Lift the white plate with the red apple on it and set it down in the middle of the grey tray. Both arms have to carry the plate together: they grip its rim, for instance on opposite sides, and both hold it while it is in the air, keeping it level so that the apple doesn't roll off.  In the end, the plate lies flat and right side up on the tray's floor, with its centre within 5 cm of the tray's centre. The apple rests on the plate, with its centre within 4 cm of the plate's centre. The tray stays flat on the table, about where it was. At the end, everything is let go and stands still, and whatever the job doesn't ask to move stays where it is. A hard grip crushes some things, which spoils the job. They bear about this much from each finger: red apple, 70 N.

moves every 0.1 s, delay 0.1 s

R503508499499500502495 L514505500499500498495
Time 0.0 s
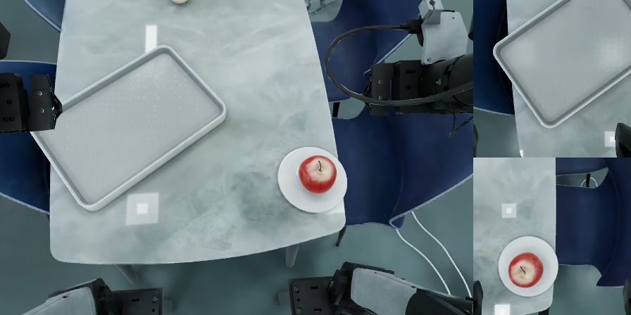C567 R564606322496589546600500508098 L428603312494588548600501509098

R507515498498499504495 L528511500498501496494
R507515499498499504500 L532513500498501495500
R505513500500497505492 L533511499499499495493
R505514500500497507492 L535510499501498495493
R506517499500497508500 L538512498500498494500
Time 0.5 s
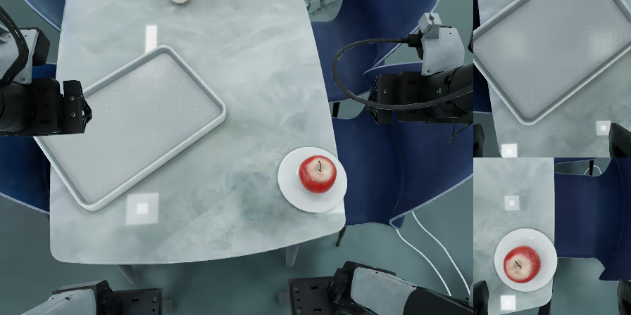C567 R568614321493591540600505507087 L442609313503590544600495504086

R502509501501497506500 L525508497500497496500
R501510501501496506492 L525509498500497496492
R502512502501496507492 L530510499500498495492
R505518501500497508500 L537514498499499494500
R502512502501497507500 L525509498500497495500
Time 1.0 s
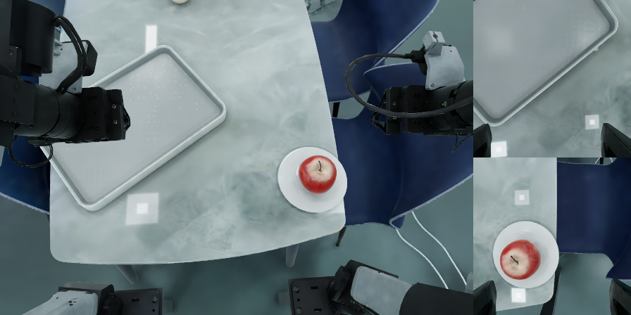C567 R571621320486592537599512507079 L456614312510591541599488503078

R502513502500497507492 L525510498499497495492
R503514503500497508492 L529512499500498494492
R505519502499497509500 L537516499499499493500
R503514503500497507500 L526512498498498495500
R502513503501496507490 L527512498498498494491
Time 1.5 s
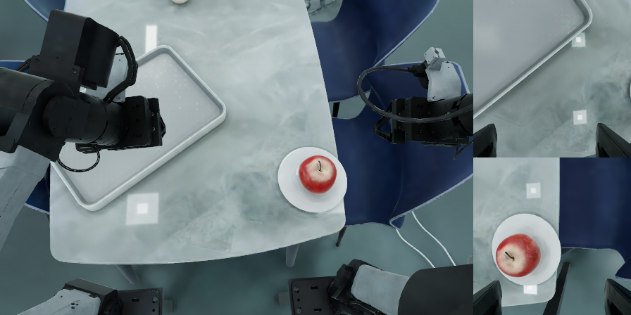C567 R573629318478592531598521508072 L468620312516591539598481503071

R503514503501497508490 L531516500498499493491
R504519502499497509500 L538522499496500492500
R502514503500497507500 L527518499496500494500
R502513503501497508491 L528519498495500494491
R503514503501497508491 L532520499496500492491
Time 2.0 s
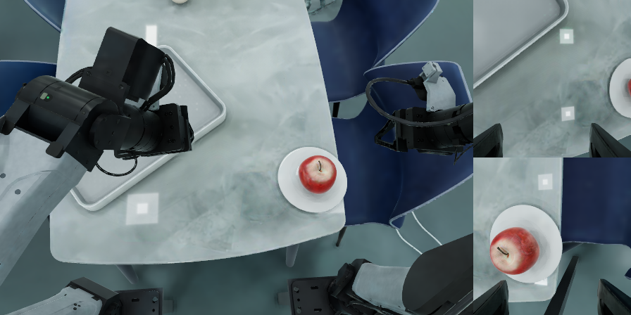C567 R575636318470592527595528509058 L479625313523590537596474503058

R504519502499498510495 L539524498495501491495
R502514503500498508500 L528520496494501493500
R501514503500498508489 L528520496494501493489
R501515504501497509489 L532521498495501491489
R503520503499498511495 L538527496494502490495
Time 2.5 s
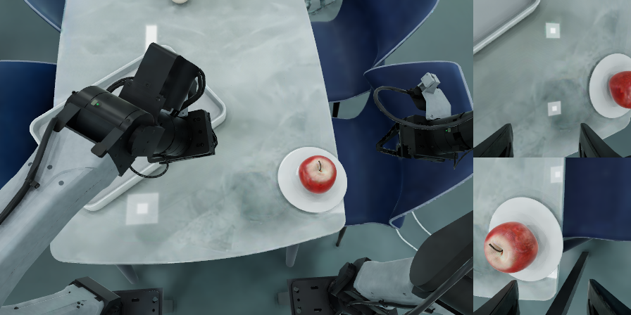C567 R576643317462590522593537509046 L491632314532588534594465503045

R502515503500498509500 L527523494494502493500
R501514503500498509488 L526523494494502493488
R500515503500498510488 L530523496495502491488
R500520502499498512494 L536530495493503489494
R499515502500499509500 L525525492493503492500
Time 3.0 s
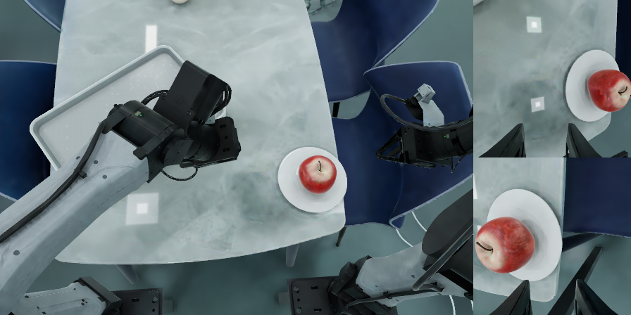C567 R578652316451586514587549508032 L505642315544585530588453502031

R498514503499498510490 L524526492492503492490
R498515503499498511490 L527527494494503489490
R500519504498499512495 L530532493493504489495
R500512504500499510500 L521529489491504492500
R498508505500499509500 L517524490492504492500
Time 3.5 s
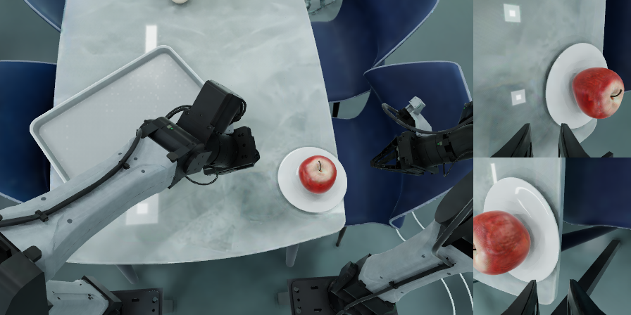C567 R577660315442581507581558506023 L513652315554580524582443503021

R497505505500500509500 L515519493494503491500
R499505506501500508500 L513520493494503492500
R500503507502500507500 L510520492494503494500
R501501508502501506500 L509516493495503495500
R501500509502501505500 L507513494496503496500
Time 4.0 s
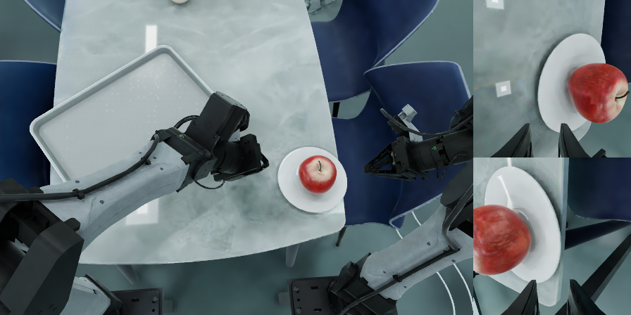C567 R575665314434575501575566505023 L519659314563576518576435504021

R502499509503501505500 L506511494497502496500
R502499509503501505500 L506511494497502496500
R502499509503501504500 L505512494497502497500
R503499509503502504500 L505512495496502497500
R503497509503502503500 L504509495497502498500
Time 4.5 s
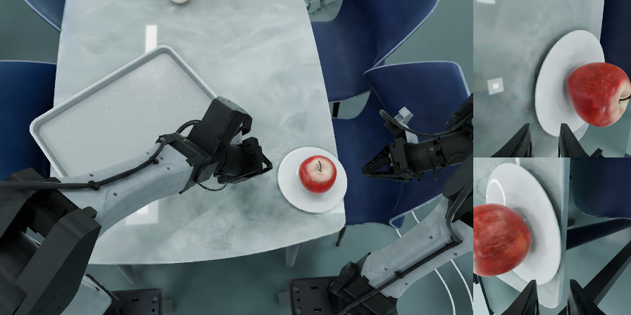C567 R574667314431572499572569504023 L520662314566573517574432505021

R503496509503502503500 L502506495498502498500
R504495509504502502500 L501504495
R504496509504502502500 L501504496
R504496509504502502500 L501503496
R503497507503502501500 L501503497
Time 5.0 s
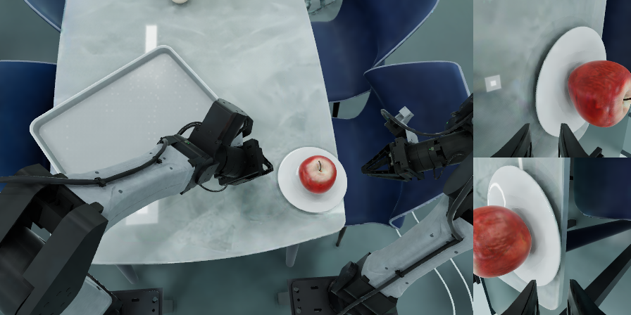C567 R575667315430571501571570504023 L521663314567572515572431505021

R501498504 L500503497
R500498502 L500503498
hold
hold
hold
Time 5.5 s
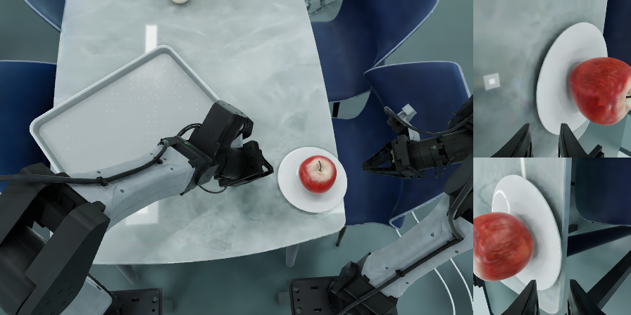C567 R575666316429570503570571505023 L521664313568572514572431505021

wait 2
R495508498 L505509499
R491514497 L510516497
R487518494 L511521494
R486512493497500502500 L507516494498499502500
R486510494497500502500 L506512498
R485511496 L506509501
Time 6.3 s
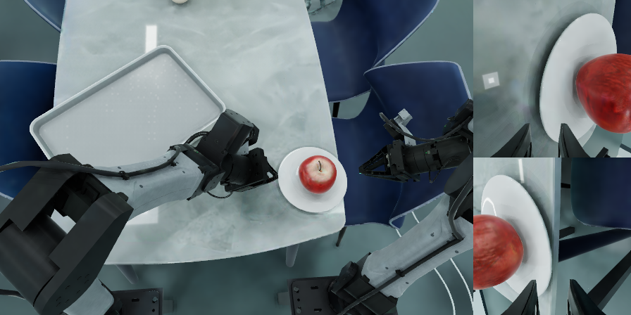C567 R574670316430571505571570505023 L525670312569571513571430504021

R484512495 L506510501
R485511495 L505510500
R486511495 L505509501
R486511494 L505508501
R485511494497499501500 L505508501
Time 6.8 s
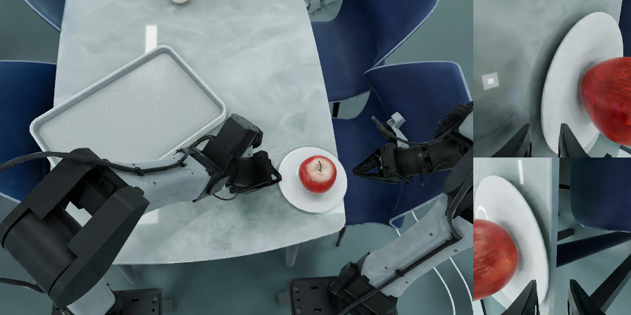C567 R572674316430571505571570506023 L527673312569571513572430504021

R486509494497499501500 L505507501
R488507495497499502500 L503504501
R490505495 L502501501
R491504495 L501500502
R491505495 L501500502
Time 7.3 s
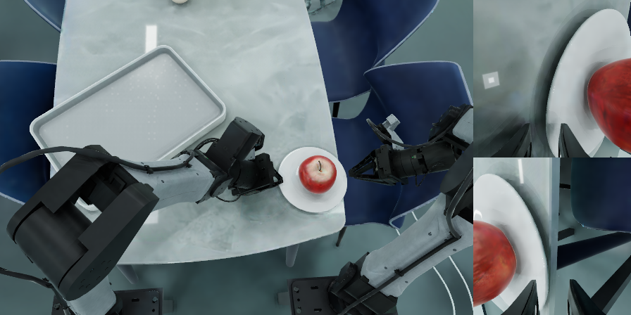C567 R571675316430571504571570506023 L528675311568572513572431505021

R491505495 L501499502
R493504496 L501499502
R496502497 L501499501
R498502499 L501499501
L501499502
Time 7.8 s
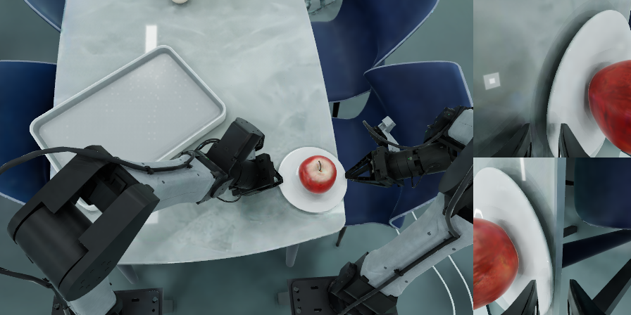C567 R569676314429570503570571505023 L528675312568572514572431505021

L501499502
L501498501
L501498501
L501498501
L501498501
L501498501
L501498501
L501498501
L501498501
L501498501
L501498501
L501498501
L501498501
L501498501
L501499501
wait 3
R495500499 L505500500
R490500499 L510500501
R488499499 L512501501
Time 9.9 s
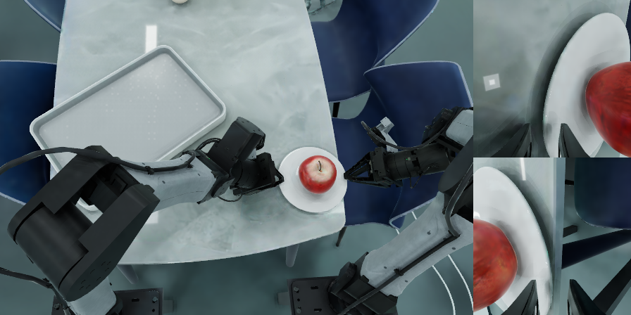C567 R567677314429570502570571505023 L529674312568572514572431505021

R489496501 L511504500
R495496502502502499491 L505507500499499501492
R500496503502502498491 L502507499499499501492
R504495503503502498482 L499507500499500501482
R504495503502501499484 L498506499499500500486
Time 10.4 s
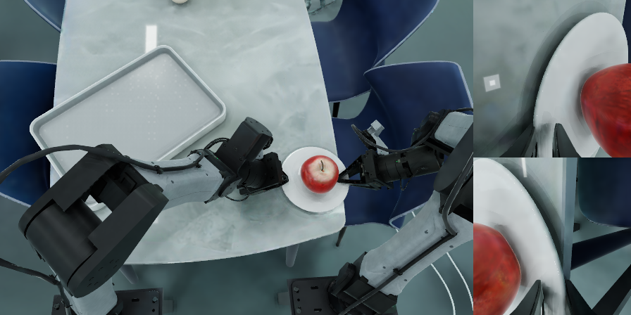C567 R564679314428570501570572503016 L531676312566573515573432505006

R504494502502501499485 L500502498499501499494
R504493502502501498486 L500500498499501499494
R503483502502501498486 L501491498499501499494
R503474502 L501481498
R504475503 L501481499
R504478505503501498490 L501482500
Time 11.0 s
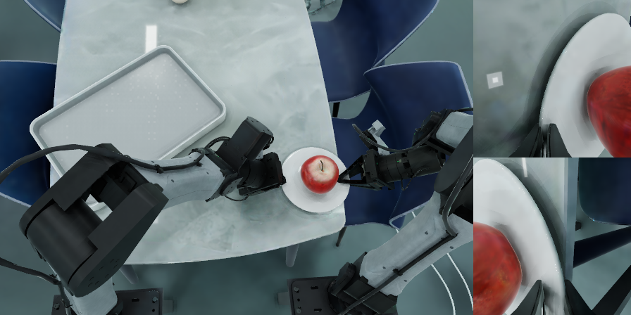C567 R564677312428569499569572501014 L531675311565575512574434507006

R505483508504500498490 L502485503502500497494
R505485508504500498490 L503486503502500497494
R505486508505500497490 L503486503502501497494
R505487508505500497490 L503486503502501497494
R505489507504501497490 L502487503502501497494
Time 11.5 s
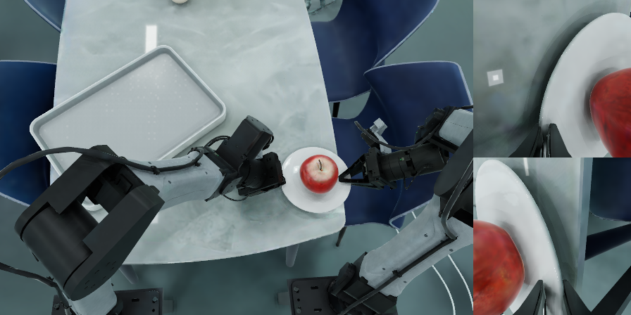C567 R564674313428569500569572502013 L531674312566574512574433507006

R504493506504500498490 L502489502502501497494
R504497505503500499490 L501493500
R503500504 L501495500
R503500504 L501496499
R503501502 L501497499
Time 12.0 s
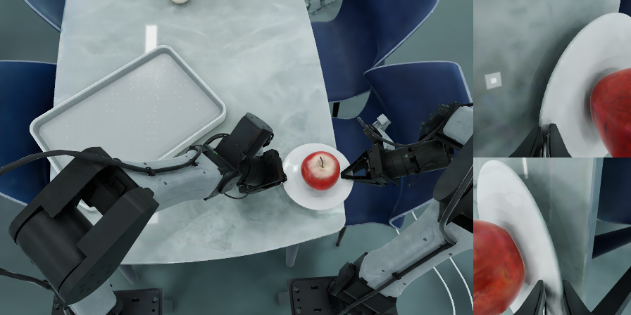C567 R564672313428569501569572503013 L531672312567573514573432506006

R503501502 L502497498
R503501502 L502498498
R502501502 L501498498
R502501501 L501498499
R502502500 L501498498
R502502500 L501498498
R502502500 L501499498
R502502500 L501499498
R502502500 L501499498
R502502500 L501499498
R502502500 L501499498
R496489501 L495487500
R490477503 L490474501
R479474508 L479471506
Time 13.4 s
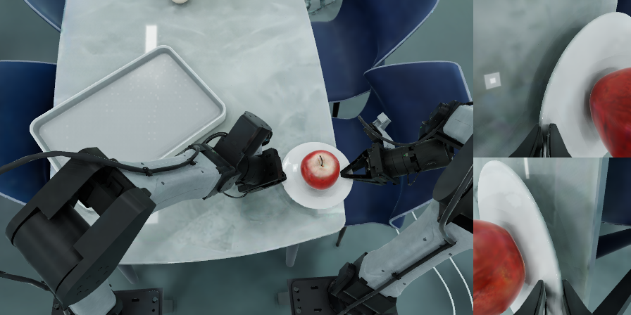C567 R562669313427568500568573503013 L529669312567573513573432507006

R471477514 L471475512
R466484515 L466482513501500500494
R476491510498503498490 L476489508
R474496508496503498490 L475493507
R471499508495502498490 L471496508
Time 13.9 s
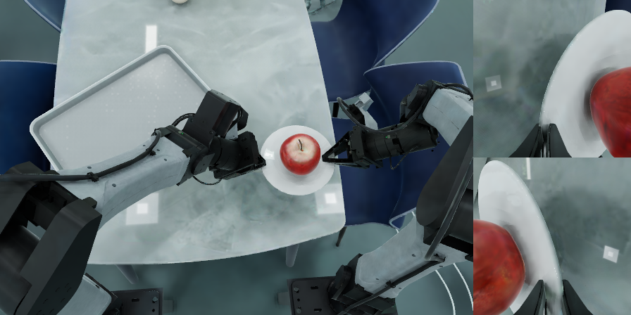C567 R551661319427569502569572509013 L518661317567573516573432506006

R464500509494502498490 L464496508
R474501505494503498490 L474497504498501499494
R475502504494503497490 L474498505
R472503505494503497490 L471499506498501499494
R465504507493503497490 L464499506
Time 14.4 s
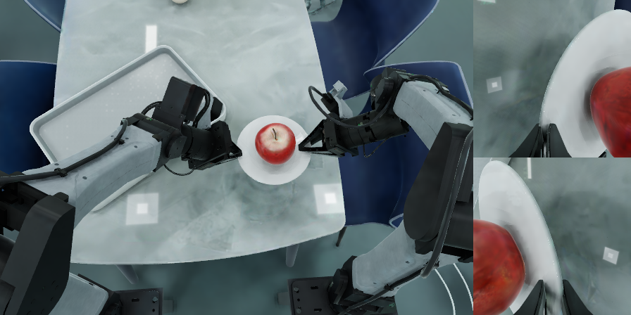C567 R537659324427568501568572511013 L504659322567573517573432507006

R476504504493504497490 L475498504
R477504504493504496490 L475498507500502499494
R474504507494504496490 L472498509
R467505510494504496490 L466499511500502499494
R477507506493505495490 L476501508
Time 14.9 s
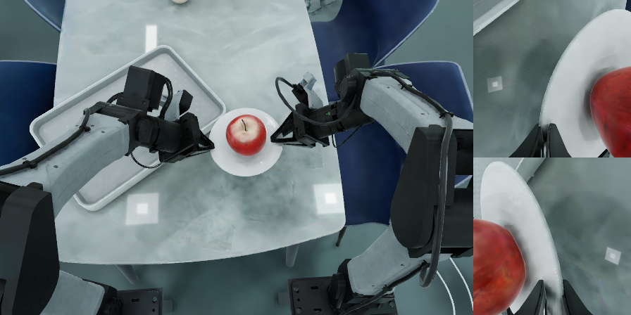C567 R520657330426567501567573513012 L487657326566573518572432509006

R478511505492505495490 L476504508
R475515505491504494490 L472506508497502499494
R469516509491504493490 L466508510497502499494
R478520506490504493490 L476511507497503499494
R479523504490505492490 L475514508497503499494
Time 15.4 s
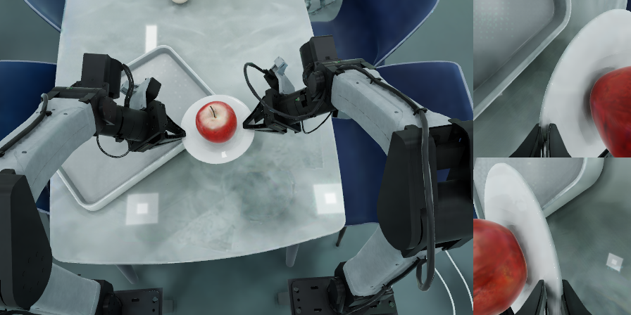C567 R506654335425566501565574516012 L473655330566572521572431509006

R475525505490505492490 L472515508496503500494
R469525508490505492490 L465514511497503500494
R478525505490505492490 L474514508497503500494
R479526505490505491490 L474515508497503500494
R475527506490504491490 L470516509496503500494
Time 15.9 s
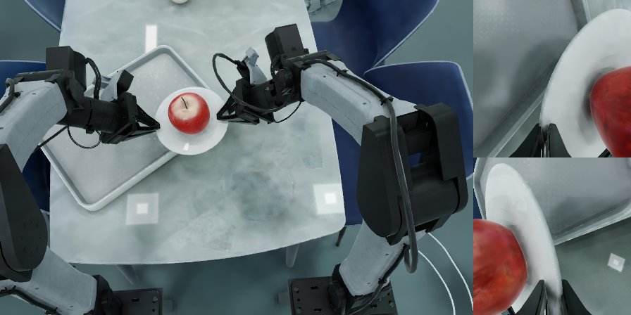C567 R494654339424566500565575516012 L462655334567571522571431510006

R468529508491504491490 L463517511497503500494
R478530505492505491490 L473518507497503500494
R479531504491505491490 L473519507497503500494
R476532506491504491490 L470519508496503500494
R468533508491504491490 L463520510496503500494
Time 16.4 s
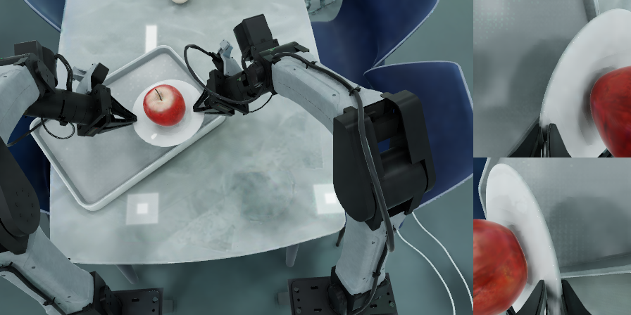C567 R479654345424565499564575516011 L447655339567571523571430511006

R478534504491504490490 L473521505496503500494
R478537504492504490490 L472524506497503501494
R476540505492504490490 L470525507496503501494
R470543506491504490490 L463529508496503501494
R479543502491504490490 L473529503495503501494
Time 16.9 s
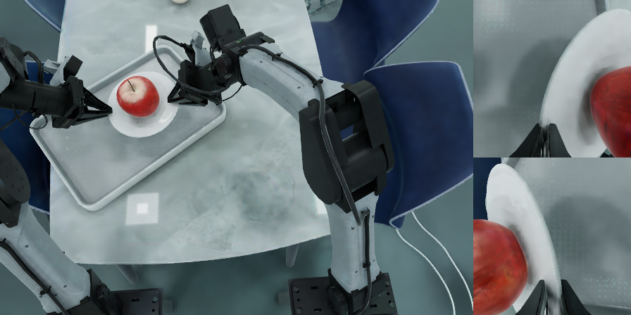C567 R465655350424565498564575518011 L432657344567570525570430511006

R487551499491505490490 L481537500495504501494
R492558498491505490490 L486543500495504501494
R497560496491505490490 L490544498495504501494
R502558493491505489490 L495542495494504501494
R506551492491505489490 L500535493494504501494
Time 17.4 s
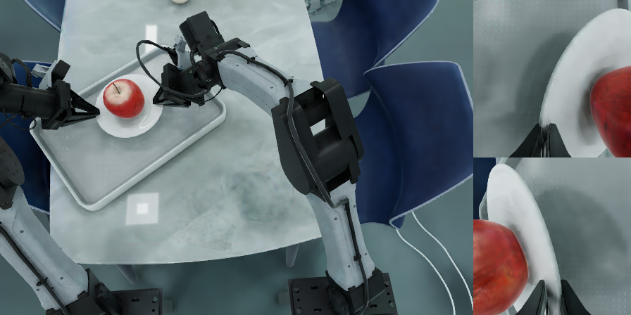C567 R458663352424565498564575518011 L426664346567570525570429511006

R508548491491505489490 L502532492494504501494
R509548490490505489490 L502532491493504500494
R510548489490505489490 L503533489492504500494
R510543488490505489514 L504526489492504500514
R511537488490505489508 L504519489492504500512
